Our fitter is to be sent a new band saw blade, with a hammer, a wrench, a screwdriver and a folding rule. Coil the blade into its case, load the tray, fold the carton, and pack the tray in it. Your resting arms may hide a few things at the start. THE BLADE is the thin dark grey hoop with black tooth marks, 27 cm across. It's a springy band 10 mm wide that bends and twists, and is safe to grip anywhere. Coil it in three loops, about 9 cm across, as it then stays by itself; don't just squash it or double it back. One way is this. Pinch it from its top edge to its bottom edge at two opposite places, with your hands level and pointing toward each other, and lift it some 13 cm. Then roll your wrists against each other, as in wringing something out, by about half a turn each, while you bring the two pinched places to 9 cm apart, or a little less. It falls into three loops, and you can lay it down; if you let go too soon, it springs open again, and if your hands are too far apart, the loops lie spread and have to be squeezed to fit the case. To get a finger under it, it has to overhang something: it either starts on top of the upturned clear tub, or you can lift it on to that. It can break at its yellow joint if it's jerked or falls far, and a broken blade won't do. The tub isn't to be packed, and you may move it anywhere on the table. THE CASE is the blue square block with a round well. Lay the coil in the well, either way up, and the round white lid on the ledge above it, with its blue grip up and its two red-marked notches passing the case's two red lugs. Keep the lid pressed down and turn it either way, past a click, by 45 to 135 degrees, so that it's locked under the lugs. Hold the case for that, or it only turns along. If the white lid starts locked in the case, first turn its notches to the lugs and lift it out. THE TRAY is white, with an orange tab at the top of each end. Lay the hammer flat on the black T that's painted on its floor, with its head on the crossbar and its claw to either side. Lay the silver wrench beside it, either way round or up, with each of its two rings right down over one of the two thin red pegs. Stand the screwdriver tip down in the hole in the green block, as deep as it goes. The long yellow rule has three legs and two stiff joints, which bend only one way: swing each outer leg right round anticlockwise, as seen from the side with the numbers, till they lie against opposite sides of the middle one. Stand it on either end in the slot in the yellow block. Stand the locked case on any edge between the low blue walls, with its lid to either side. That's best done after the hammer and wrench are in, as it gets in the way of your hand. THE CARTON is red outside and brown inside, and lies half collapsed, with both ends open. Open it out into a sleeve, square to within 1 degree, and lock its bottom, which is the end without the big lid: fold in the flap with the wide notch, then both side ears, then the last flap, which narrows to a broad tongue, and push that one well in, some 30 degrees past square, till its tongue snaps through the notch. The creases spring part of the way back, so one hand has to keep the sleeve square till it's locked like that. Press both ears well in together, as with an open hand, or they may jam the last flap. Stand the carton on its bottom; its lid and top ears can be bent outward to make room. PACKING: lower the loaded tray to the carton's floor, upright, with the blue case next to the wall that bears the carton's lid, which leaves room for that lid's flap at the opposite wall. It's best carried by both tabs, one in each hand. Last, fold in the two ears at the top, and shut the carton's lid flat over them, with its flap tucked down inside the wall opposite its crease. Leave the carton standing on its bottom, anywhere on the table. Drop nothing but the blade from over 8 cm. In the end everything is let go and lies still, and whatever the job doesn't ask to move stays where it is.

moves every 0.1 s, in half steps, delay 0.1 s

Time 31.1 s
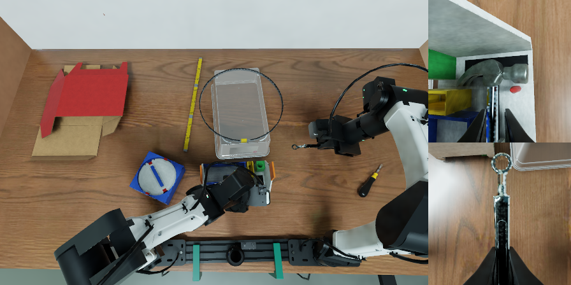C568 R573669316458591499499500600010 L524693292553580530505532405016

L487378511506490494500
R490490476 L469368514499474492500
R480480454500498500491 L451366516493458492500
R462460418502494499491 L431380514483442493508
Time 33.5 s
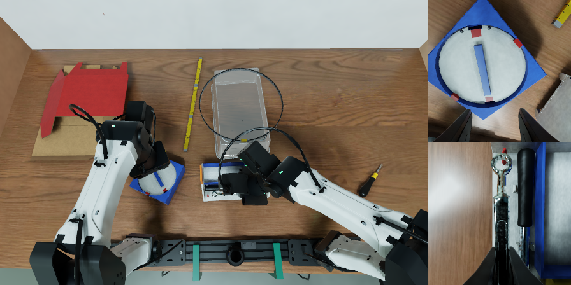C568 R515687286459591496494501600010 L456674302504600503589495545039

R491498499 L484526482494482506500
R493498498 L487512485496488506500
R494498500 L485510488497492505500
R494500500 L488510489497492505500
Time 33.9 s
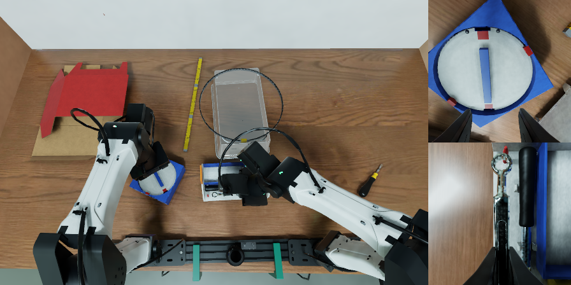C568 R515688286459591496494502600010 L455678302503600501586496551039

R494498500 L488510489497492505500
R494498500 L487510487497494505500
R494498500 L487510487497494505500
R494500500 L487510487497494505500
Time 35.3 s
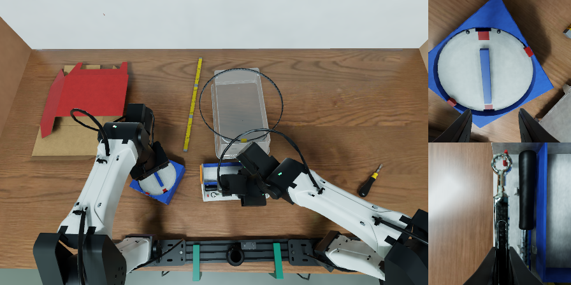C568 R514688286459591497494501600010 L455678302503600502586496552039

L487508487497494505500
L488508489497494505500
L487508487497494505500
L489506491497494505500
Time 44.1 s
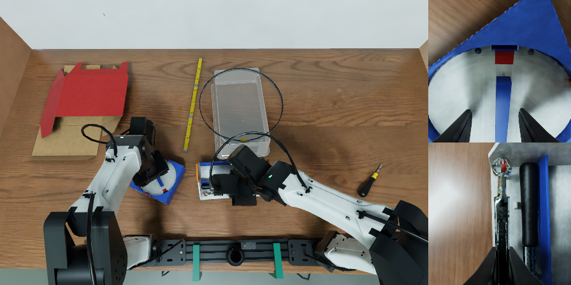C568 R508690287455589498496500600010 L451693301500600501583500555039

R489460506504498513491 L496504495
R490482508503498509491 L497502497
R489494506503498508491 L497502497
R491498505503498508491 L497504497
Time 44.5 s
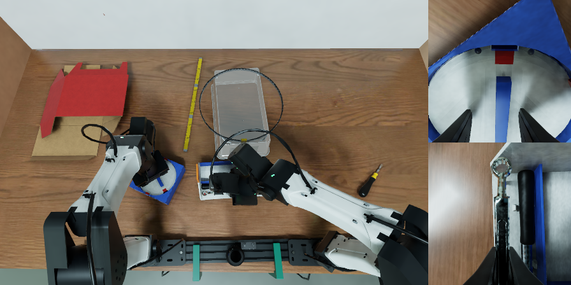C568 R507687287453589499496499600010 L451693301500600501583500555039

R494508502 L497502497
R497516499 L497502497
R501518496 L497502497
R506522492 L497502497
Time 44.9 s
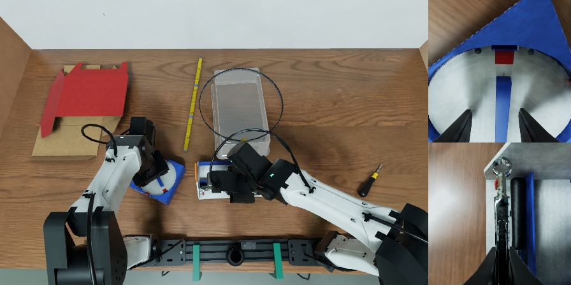C568 R505686289451587501496496600010 L451693301500600501583500555039

R507524489 L497502497
R509522489494498500491 L497502497
R511518488493498498491 L497504497
R511514488494498500491 L497504497
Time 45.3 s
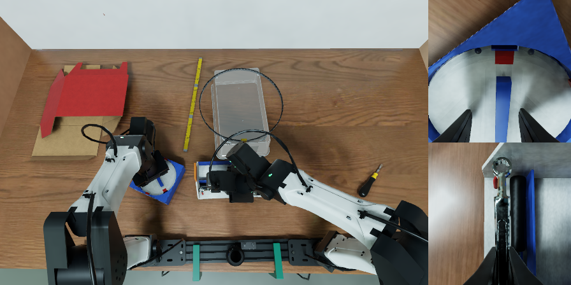C568 R505688289451587501496496600010 L451693301500600501583500555039

R509512489 L497502497
R509512489 L497502497
R509512489 L497502497
R509512489 L497502497
R509512489 L497502497
R511512488 L497504497
R509512489 L497502497
R508508491 L497502497
R506506494 L497502497
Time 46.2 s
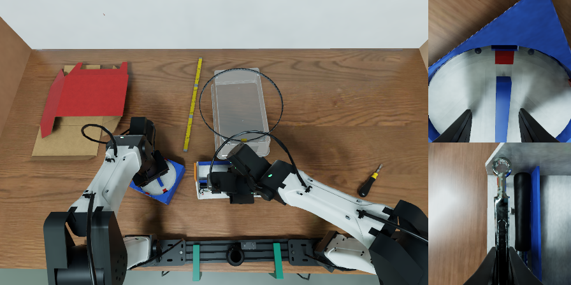C568 R505689289451587500495497600010 L451693301500600501583500555039

R507506496 L497502497
R507506496 L497504497
R507506496 L497502497
R507506496 L497502497
R507506496 L497502497
R505504496 L497504497
R504502499 L497502497
L497502497
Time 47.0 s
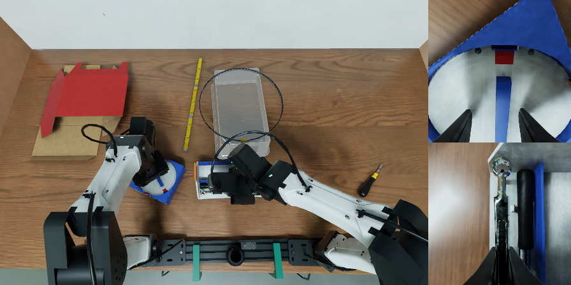C568 R506689288451587499495499600010 L451693301500600501583500555039

L497502497
L497502497
L497502497
R500504500 L497502497
R499506498 L497502497
R499508498500502500491 L497504497
R499510498 L497504497
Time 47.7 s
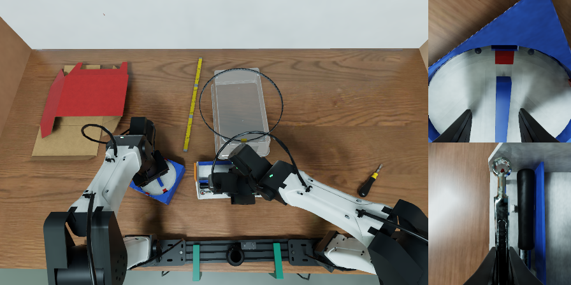C568 R506690288450587499495499600010 L451693301500600501583500555039

R499512498 L497502497
R497516499 L497502497
R499518498 L497502497
R501520497 L497502497
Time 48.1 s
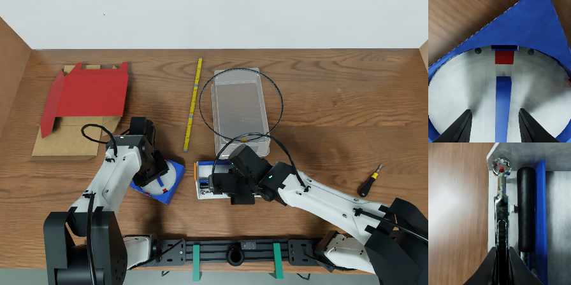C568 R506691288450586499495498600010 L451693301500600501583500555039

R499516498 L497502497
R499518498 L497502497
R499520498 L497504497
R503520495 L497502497
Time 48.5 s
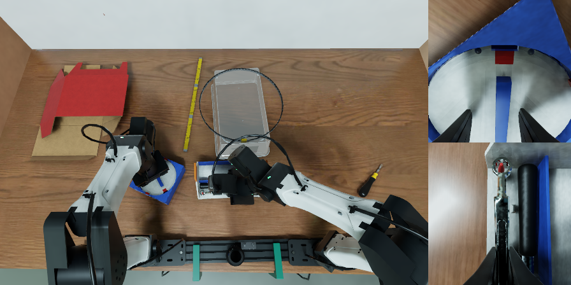C568 R505693288449586499495498600010 L451693301500600501583500555039

R504526494 L497502497
R500500500500500500491 L497502497
R500500500 L497502497
R497494503 L497504497
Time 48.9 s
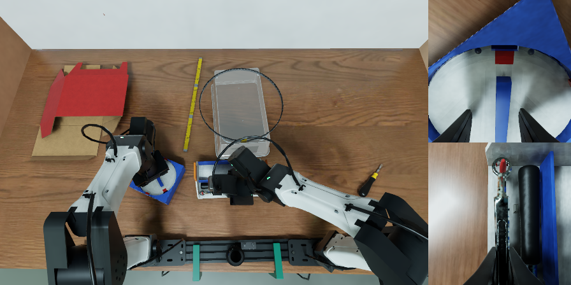C568 R505695288449586499495498600010 L451693301500600501583500555039

R497494503 L497502497
R496496501 L497502497
R498502501503502497491 L497504497
R498504501 L497502497
R499510503 L497502497
R499514503 L497504497
R503516501 L497502497
R503512501 L496504495
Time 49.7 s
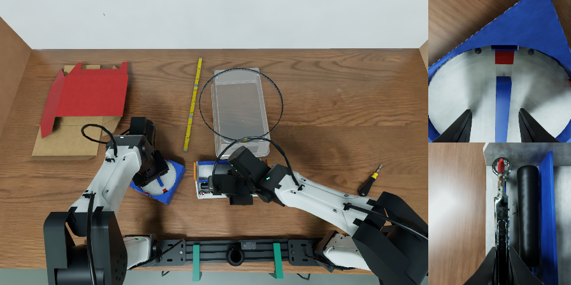C568 R505696289448586500495498600010 L451693301500600501583500555039

R501508502 L497502497
R500506500 L497502497
R501506502 L497502497
R501506502 L497502497
R501506502 L497502497
R500506500 L497504497
R502504499 L497502497
R503504501 L497502497
R503504501 L497504497
R501504502 L497502497
L497502497
L497502497
R500504500 L497502497
L497502497
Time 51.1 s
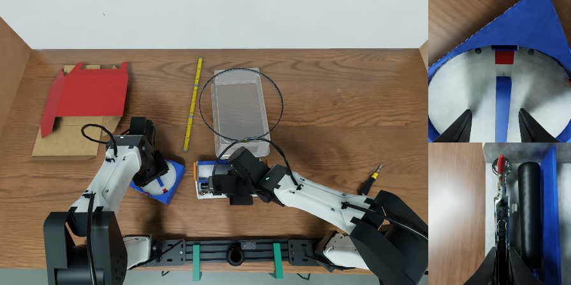C568 R505697289449586500495498600010 L451693301500600501583500555039

L497502497
L497502497
L497502497
L497502497
L497504497
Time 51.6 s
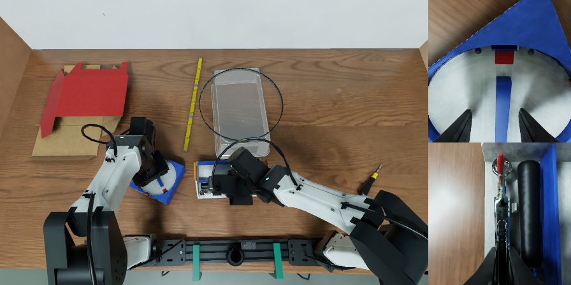C568 R505697289449586500496497600010 L451693301500600501583500555039

L497502497
L497502497
L497504497
R501500502500500500514 L503502501497502499461
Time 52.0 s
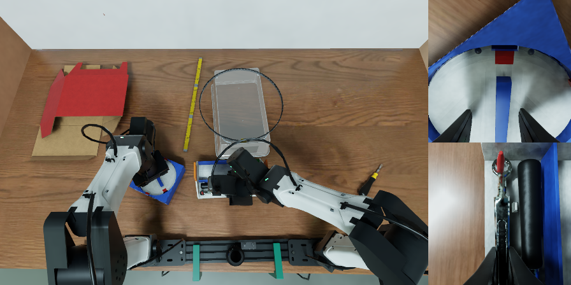C568 R505697289450587501496497600010 L451693301500600501583500555039

R501500502500500500508 L508500504499504496461
R507474502501498502505 L499488511499504496486
R513448502501498504500 L489476516499504496492
R511420503502498506500 L470474531501504496492
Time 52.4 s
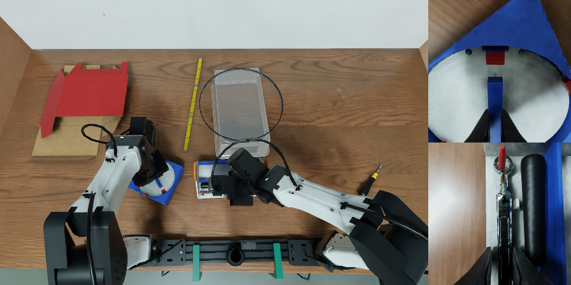C568 R507697287452588499496499600018 L450693301500600500584500555009

R503394514506496513500 L456474546505504496492
R490368520507498515500 L449478555507506496492
R484350522508498516500 L449480555507506496492
R465342539496512520500 L459488547507508496492
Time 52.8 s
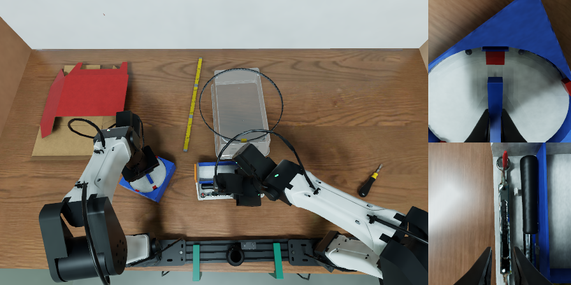C568 R510685287455589498497501600018 L442691304500600498583501556009

R451344554485524524500 L470494542507508496492
R427376571468540525492 L480500536507506496492
R413414573453550524492 L483506537507504496492
R401450575441558519494 L489504531507504496492
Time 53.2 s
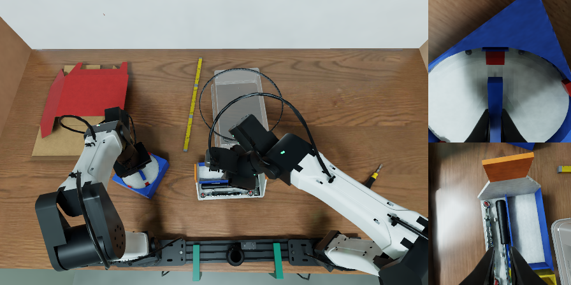C568 R502665296447585498510508599012 L437692307500600498584501554009

R394464573435562519500 L496504525505502496492
R389480571430564519493 L498502520
R389492564426564518495 L499502517
R385512555425564516500 L500502519
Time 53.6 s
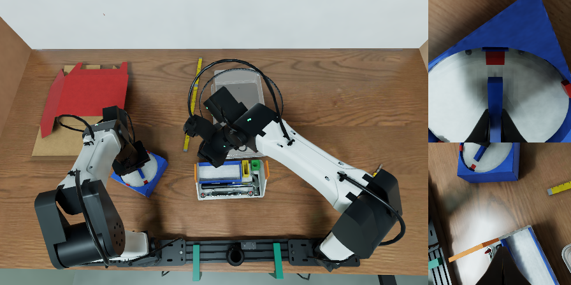C568 R485664309441580491538538584000 L436692308500600499585501553009

R380528546423562517500 L500502519
R386540531424558513500 L500502519
R391548519423554511500 L500502519
R411544504434542509500 L500502519
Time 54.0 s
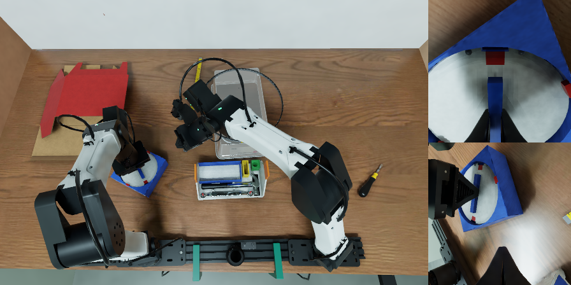C568 R467674319433573485558564550000 L436692308500600499585501553009

R429538496442534509500 L500502519
R456512495460522507500 L500502519
R473488496477512506500 L500502519
R481472500490504508500 L500502519
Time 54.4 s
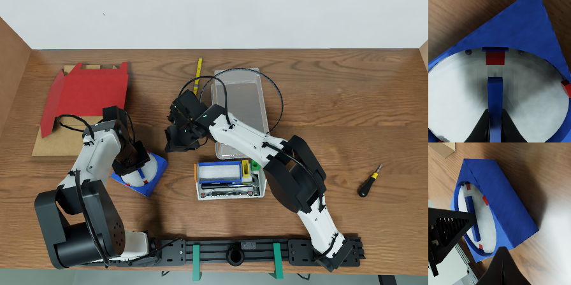C568 R458685319430568480565573520000 L436692308500600499585501553009

R482468502497498509500 L500502519
R485472501499496511500 L500502519
R485474501501496508500 L500502519
R487478500501496508500 L500502519
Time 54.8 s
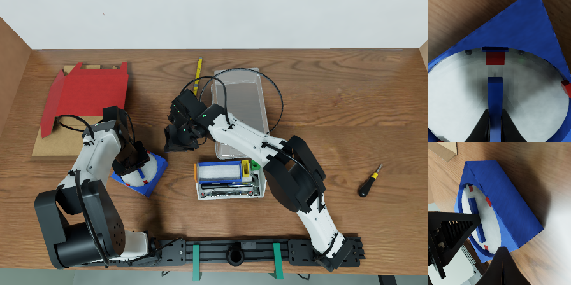C568 R458684319429567480565574517000 L436692308500600499585501553009

R487478500501496508500 L500502519
R487478500501496508500 L499502517
R487478500503496508500 L500502519
R487478500503494508500 L500502519
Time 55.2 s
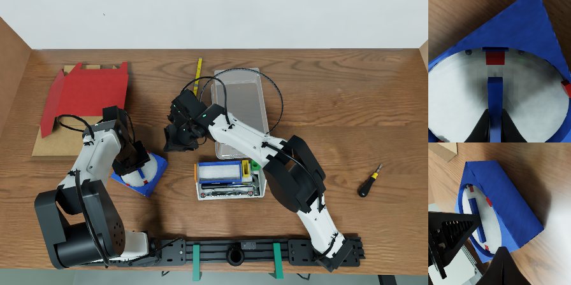C568 R458683319429567480565574516000 L436692308500600499585501553009

R489478499503494508500 L500502519
R487478500503494508500 L500502519
R489478499503494508500 L500502519
R487478500503494508500 L500502519
R487478500503494508500 L499502517
R487478500503494508500 L499502517
R487478500503494508500 L500502519
R487478500503494508500 L500502519
R491482499502496506500 L499502517
R497492497 L499502517
R499498496 L500502519
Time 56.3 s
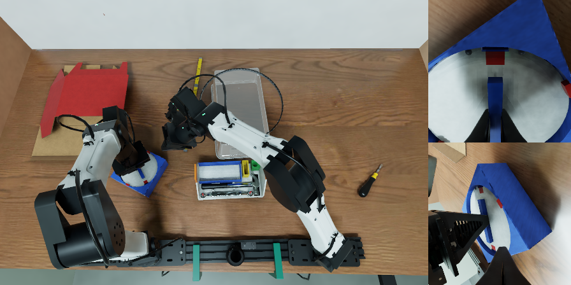C568 R456681320427565479563576518000 L436692308500600499585501553009

L499502517
L500502519
R497508484501502502500 L499502517
R492518471501504502500 L499502517
R497530459497506497500 L499502517
R503524459494510496500 L499502517
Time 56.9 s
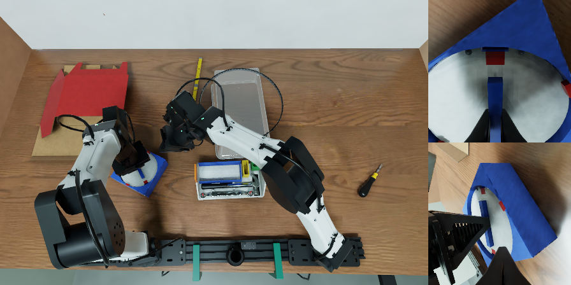C568 R454684317426564479561577519000 L436692308500600499585501553009

R504508482499510498500 L499502517
R509498495499510498500 L500502519
R509494503502508499500 L500502519
R508500504504508499500 L499502517
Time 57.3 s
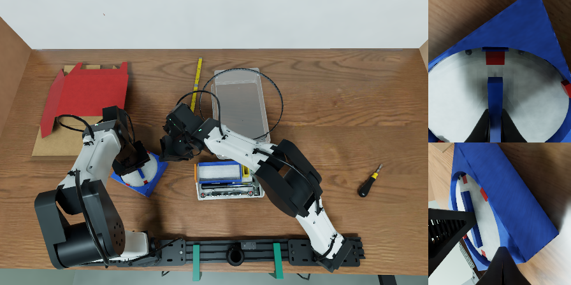C568 R453689313426564479562577516000 L436692308500600499585500553009

R509500501504506499500 L499502517
R511498501501506497500 L499502517
R516506497500506494500 L499502517
R522518495498506488500 L499502517
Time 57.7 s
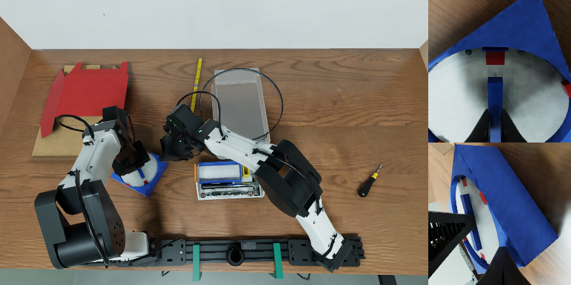C568 R453690314426564480562577516000 L436692308500600499585500553009

R527526493497508486500 L499502517
R529530492497508484500 L500502519
R531536492496508482500 L499502517
R531536492494508483500 L499502517
R533540491494508481500 L499502517
R536544488493508479500 L499502517
R537550490492508477500 L499502517
R539554489492508477500 L499502517
R537556490494508477500 L499502517
R537556490494508477500 L499502517
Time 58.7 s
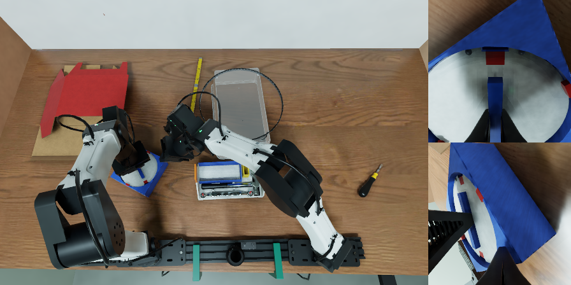C568 R453690313427565479563576515000 L436692308500600499585500553009

R537554490495508478500 L499502517
R535556492495508478500 L499502517
R535556492495508478500 L499502517
R535556492495508478500 L499502517
R535556492495508478500 L499502517
R535556492495508478500 L499502517
R535556492495508478500 L499502517
R535556492495508478500 L499502511501518496492
R535556492495508478500 L501502504501538496492
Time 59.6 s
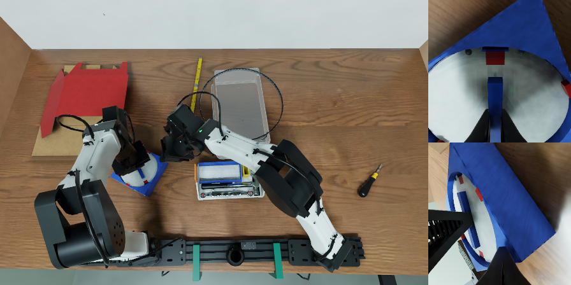C568 R454690313427565479563576515000 L436692309500600500585500552009

R535556492495508478500 L504502505501556496492
R535556492495508478500 L506502504501564496492
R535554492495508478500 L505502503501570496492
R535556492495508478500 L507502502501572496492
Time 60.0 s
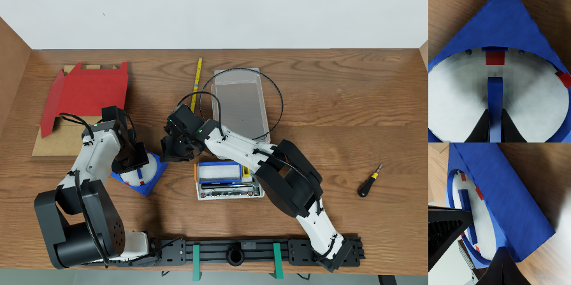C568 R454690313427565479563576515000 L436693309500600500595500532009

R535556492495510478500 L508502499499574496492
R535556492495510478500 L508502499499574496492
R536556494495510478500 L508502499499574496492
R535556492495510478500 L510502499499574496492
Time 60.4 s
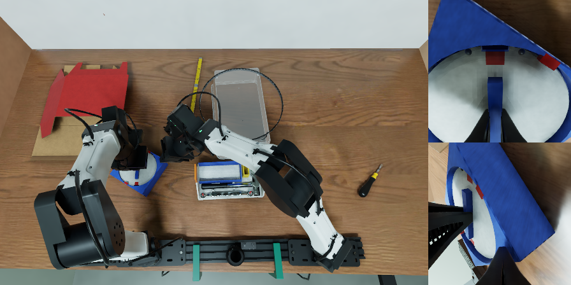C568 R454690313427565479563576515000 L436693309500600500600500500009

R536556494495510478500 L510502499499574496492
R536556494495510478500 L509502497499576496492
R536556494497510478500 L509502497499556496492
R536556494497510478500 L509502497499538496492
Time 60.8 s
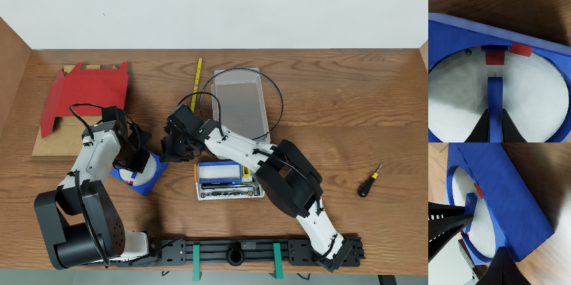C568 R454690313427565479563576515000 L436693309501600500595499468009

R536556494497510478500 L508502497499522496492
R536556494497510478500 L508502497497514497492
R536556494497510478500 L508500497499510496492
R536556494497510478500 L508502497499508496492
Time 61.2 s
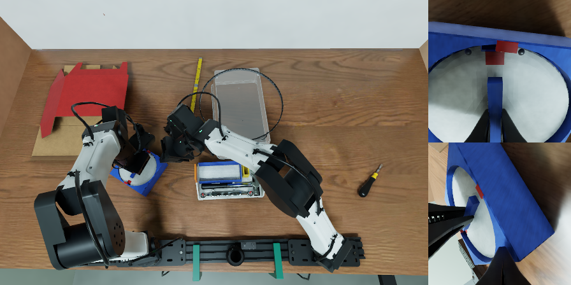C568 R454690313427565479563576515000 L436693309501600500591499459009

R536556494497510478500 L506500498499506496492
R536556494497510478500 L508502497499506496492
R536556494497510478500 L508502497499512496492
R536556494497510478500 L508500497499516496492
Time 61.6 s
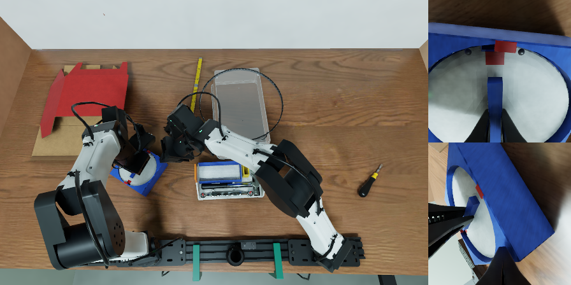C568 R454690313427565479563576515000 L436693309501600500591499458009

R536556494497510478500 L508502497497522497492
R536556494497510478500 L509502497497524497492
R536556494497510478500 L508500499499520498492
R536556494497510478500 L506500500499514498492
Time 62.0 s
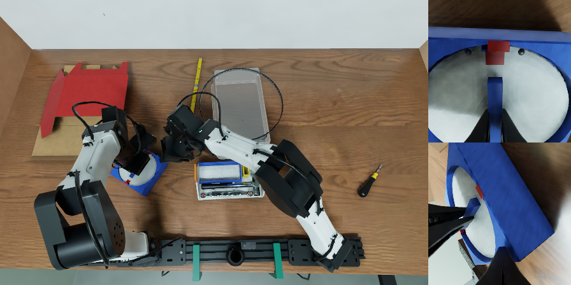C568 R454690313427565479563576515000 L436693309501600499588499452009

R536556494497510478500 L506502498499510498492
R536556494497510478500 L508502497497508497492
R536556494497510478500 L508500497497506497492
R536556494497510478500 L506500498499506496492
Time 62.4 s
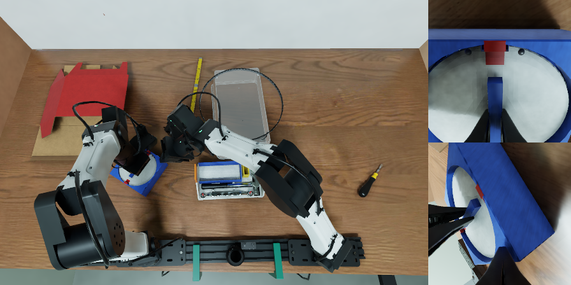C568 R454690313427565479563576515000 L436693309501600499586499449009

R536556494497510478500 L506500500499506498492
R536556494497510478500 L506502500499506498492
R536556494497510478500 L501488504502502499492
R536556494497510478500 L497476509504500501492
R536556494497510478500 L497468511
R536556494497510478500 L499462511504502499492
R537556496497510478500 L499448515506502498492
R537556496497510478500 L499436522508502499492
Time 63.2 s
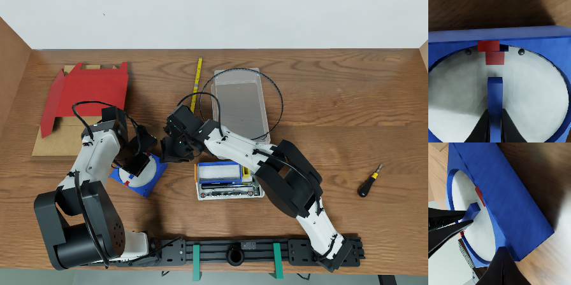C568 R453690312427565478563576515000 L437692308501600497586497449009

R537556498497510478500 L499426523513502500492
R539556504499512477500 L503412535518502496492
R540560508499512477500 L509424541521502493492
R542568511500514475500 L512440542522502491492
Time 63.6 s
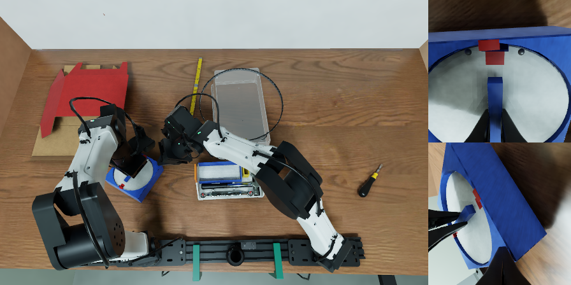C568 R452688310426563475561578515000 L435688304497599489586497449009

R544578511499514473500 L513452540522502491492
R544578511499514471500 L514452542522502491492
R544578511499514471500 L514452542522502491492
R544578511499514473500 L514452542524502490492
R544578511499514473500 L513452540522502491492
R544578511499514473500 L513452540522502491492
R544578511499514473500 L513452540524502490492
R544578511499514471500 L514452542524502490492
R544578511499514471500 L513452540522502491492
R533562510499512479500 L512466536522500491492
R523548507499508485500 L508480531524500490492
R514532504501504491500 L508494523522500491492
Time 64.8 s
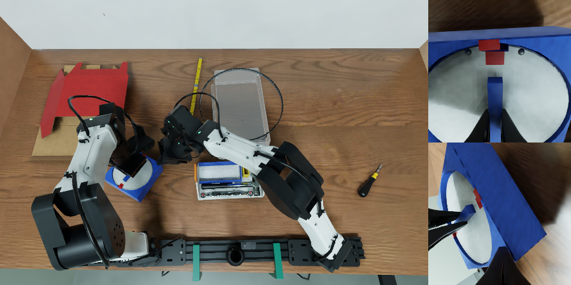C568 R452687310426563476561578515000 L435687305497599490586497449009

R503514501499500498500 L507508508518498490492
R504484501499498503500 L509522497509498489492
R509462503 L509524497507498489492
R512442504 L510520499505498490492
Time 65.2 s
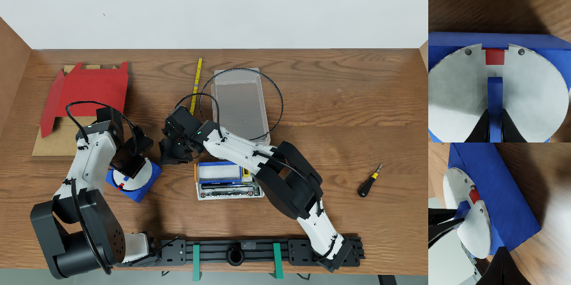C568 R453689310428565476563576515000 L434689305498600497587500450009

R510422511504500507500 L510522499501496491492
R511396520508500510500 L510524499499494492492
R515374525510502511500 L510526499499492492492
R523350537516500518514 L510526499499494492492
